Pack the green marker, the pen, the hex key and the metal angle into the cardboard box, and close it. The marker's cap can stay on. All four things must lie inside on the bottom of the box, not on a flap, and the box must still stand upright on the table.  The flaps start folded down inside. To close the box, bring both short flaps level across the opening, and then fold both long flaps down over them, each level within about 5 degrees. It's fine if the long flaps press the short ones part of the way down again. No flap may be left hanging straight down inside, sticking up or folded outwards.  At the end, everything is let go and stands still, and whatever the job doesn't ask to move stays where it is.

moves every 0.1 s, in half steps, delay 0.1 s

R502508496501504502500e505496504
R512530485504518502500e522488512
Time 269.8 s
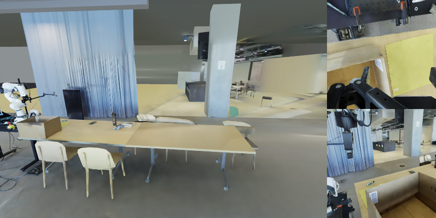C516 R000661905499598521527481594088e000600937

R524564466508540505500e545476524
R533606444513564509500e576462535
R532648419519588512500e609450535
R517686395522610517500e637444527
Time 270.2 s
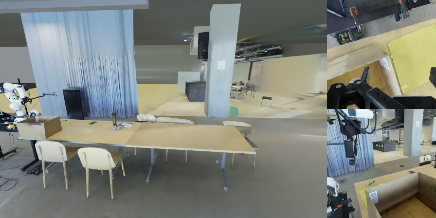C516 R000672899502597525549477584088e000597939

R490714379525630522500e658444507
R453734372528644525500e667448480
R412744378528654530500e664458449
R425674417521612522500e616474451
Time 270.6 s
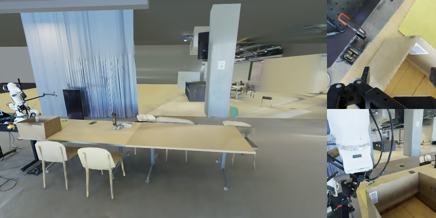C516 R000704881513594533592477531088e000590940

R400670435520612525500e601482432
R380664452520620528500e588492419
R349674470520632535500e580498405
R329672494522630536500e565504393
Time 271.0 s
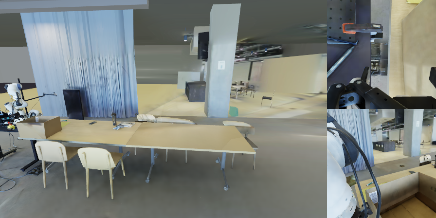C516 R000730872520592532595489472088e000588929

R337648519521616534500e546510393
R368614531519594531500e530512408
R411574527512566523500e516510436
R456538516507540515500e508506464
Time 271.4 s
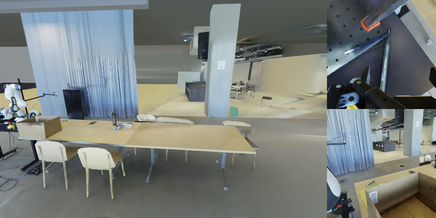C516 R000750876522592531570507429088e000588917

R486514504503522508500
R499502498499512503500
R502498496498508501500
R502498496498506501500
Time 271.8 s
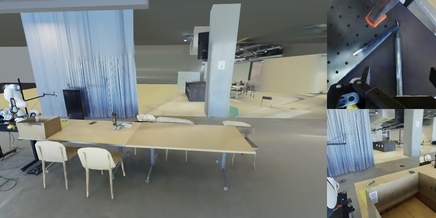C516 R000752877521593531564511424088e000589913

R502498496
R501498497
hold
hold
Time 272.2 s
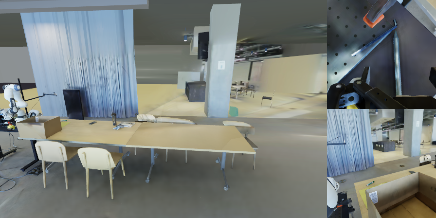C516 R000752876521593530563511423088e000589913

hold
hold
hold
hold
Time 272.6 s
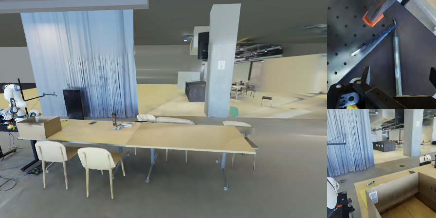C516 R000752876522593530562511422088e000589913

R504502502497500499460
R507508503496500498460
R508510505495500496460
R509514506495498496460
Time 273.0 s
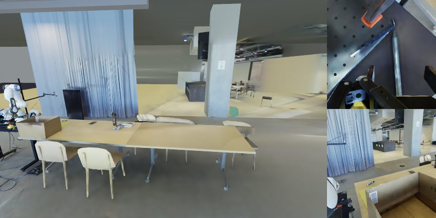C516 R000752876523593529561509421066e000589913

R509518506493498497465
R509520506493496497475
R510524508493496497484
R510526508496494498494
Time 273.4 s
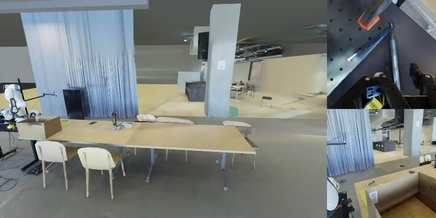C516 R000754877525594524559505419031e000589913

R507526507496494498500
R506528506496494498500
R508528505494494499500
R508528505496494500500
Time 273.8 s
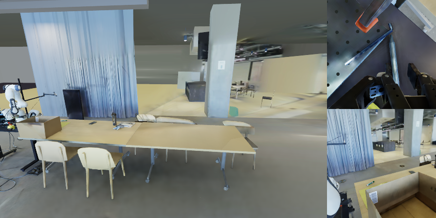C516 R000756877528594521558501419031e000590911

R509528506497494499500
R511528507498494501500
R510526505
R510526501500494500500
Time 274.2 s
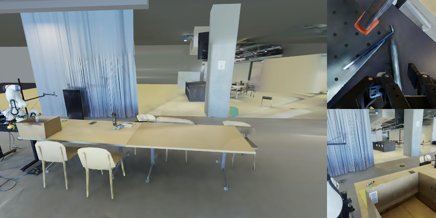C516 R000758879528594519558500419031e000591908

R509524499500494500500
R507522493500494500500
R506522491500494500500
R506522491500494500500
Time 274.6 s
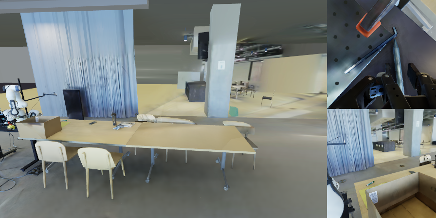C516 R000759880528594519558499419031e000591906

R506522491501494502500
R506522491501494502500
R506520491501494502500
R506520491500494500500
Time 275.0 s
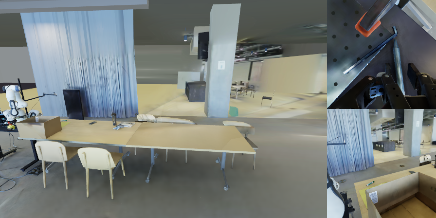C516 R000760880528594520558499418031e000592905

R506522491500494500500
R504522491498494501500
R504522491499494503500
R504522491501494502500
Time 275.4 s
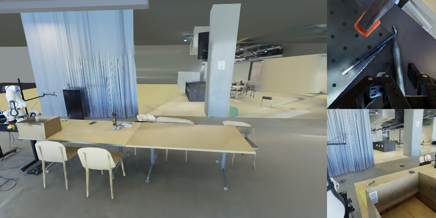C516 R000761880528594519558499418031e000593903

R506522491501494502500
R506522491500494500500
R506522491500494500500
R505522492501494502500
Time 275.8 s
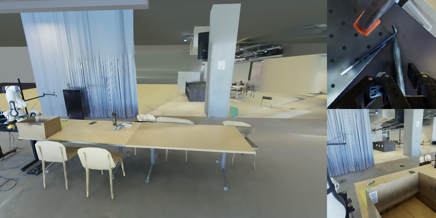C516 R000762880529594519558499419031e000593902

R504522491501494502500
R504522491501494502500
R500500500500500500500
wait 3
R500500500500500500469
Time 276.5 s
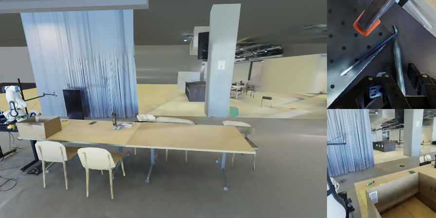C516 R000762880529594519558499418031e000593901

R500502500500500500469
R502502499500500500471
R503502498500498500481
R503502498500498500491
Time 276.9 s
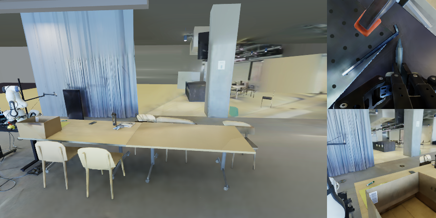C516 R000762880529594519557499418008e000593902

R503502498500498500491
R502502496500500500491
R501502497
R501502497
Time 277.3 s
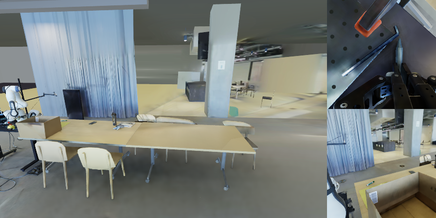C516 R000762880528594519558499418008e000593902

R501502497
R501502497
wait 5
R502494499
R504484495503498501491
R505474492
R508464490506500501491
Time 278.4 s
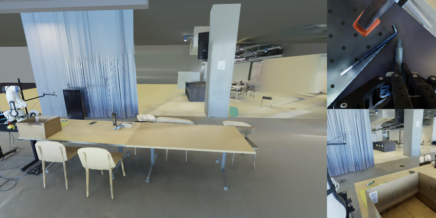C516 R000762879527594520558500419008e000593902

R511466495
R512470500
R510478508
R506484513
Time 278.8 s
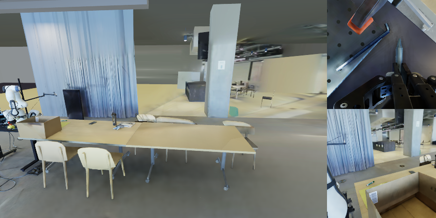C516 R000760877527594520558501418008e000592904

R503486517
R502486515
R501486513
R501488509
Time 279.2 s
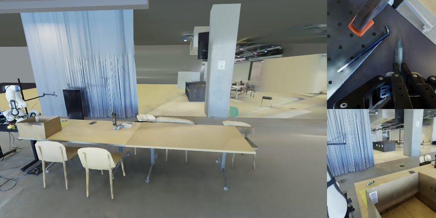C516 R000759878527594522558502418008e000592906

R500492504
R501496502
hold
hold
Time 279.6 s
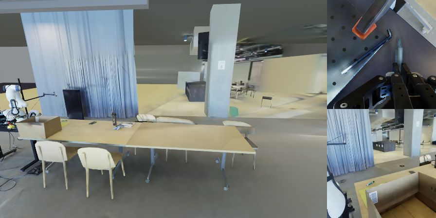C516 R000757879528594521558501418008e000591908

R499504498
R499504498
R499504498
R499504498
R499504498
R499504498
R499504498
R499504498
R499504498
R501504497
R501502497
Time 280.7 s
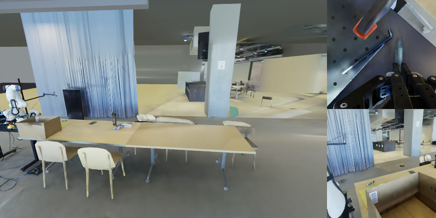C516 R000758879528594522558502418008e000591908

R501502494
R501500494
hold
hold
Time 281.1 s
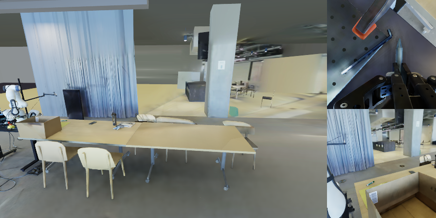C516 R000758879528594522558502418008e000591908

hold
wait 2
R507468489509500506491
R515434479519500512491
R534386460523502514491e445476608
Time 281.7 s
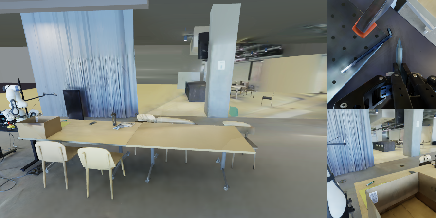C516 R000757878524593526559507420008e000590910

R549344443523504514491
R555314452514506510491
R555302470506506506491
R554302497
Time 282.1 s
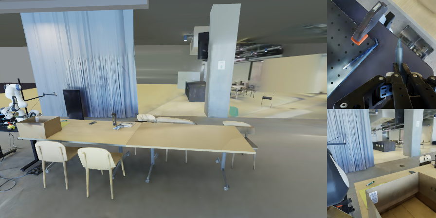C516 R000736870519591536559519421008e000588924

R553304514496504500491
R560310521493500500491
R566316522491496501491
R588330520491488501491
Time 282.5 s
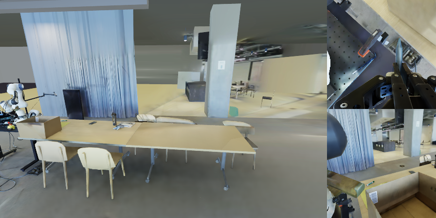C516 R000708870520592535558518421008e000589943

R609346519493480500491
R636376514493470500491
R659400509496462500491
R679436503499454498491
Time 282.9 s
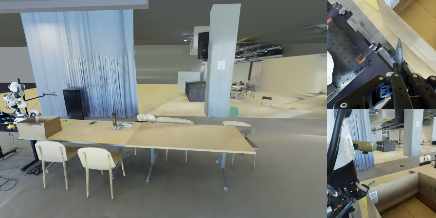C516 R000688871515594530568512428008e000590949

R693462499502448499491
R702486494504444500491
R704500490504440500491
R704514483503438498491
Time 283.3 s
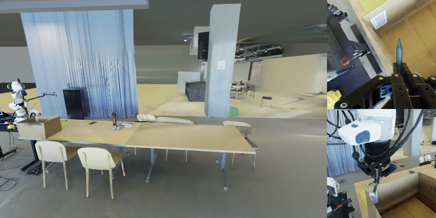C516 R000682872507595530584510446008e000588937

R702524480502436499491
R697548478501438497491
R693570481501440497491
R670606485502448496491
